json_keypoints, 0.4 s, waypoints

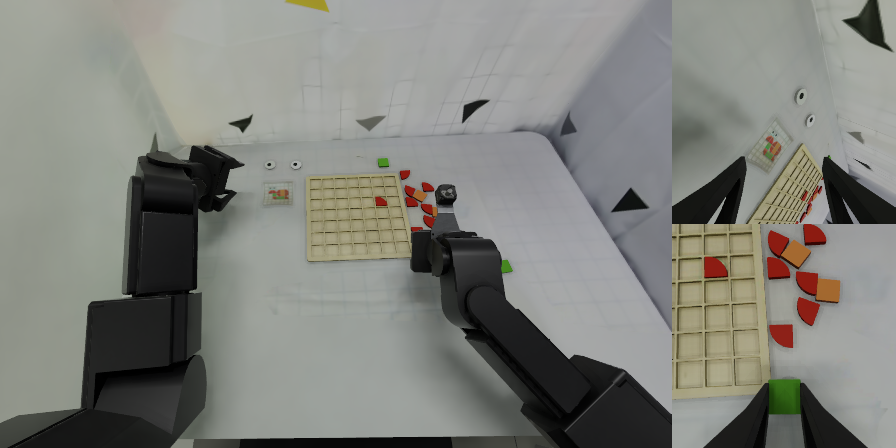R 465 -146 46, 53 -1 -85, -1 -100 0, 23. L 600 232 80, 60 -36 -71, 62 -36 70, 59. Base. Camera 220 24 555, 50 0 -87, 0 -100 0
{"right": {"points": [401.3, -145.8, 147.5, 465.5, -125.0, 46.0, 465.2, -167.9, 46.1]}, "left": {"points": [527.6, 274.7, 165.5, 624.5, 217.8, 107.8, 575.8, 245.9, 52.3]}, "base": [0.0, 0.0, 0.000]}

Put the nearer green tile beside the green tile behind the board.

{"right": {"points": [533.9, -84.1, 154.7, 599.1, -66.0, 54.3, 600.4, -97.6, 54.4]}, "left": {"points": [527.8, 274.5, 165.7, 625.0, 217.5, 108.3, 575.7, 245.8, 52.3]}, "base": [0.0, 0.0, 0.001]}
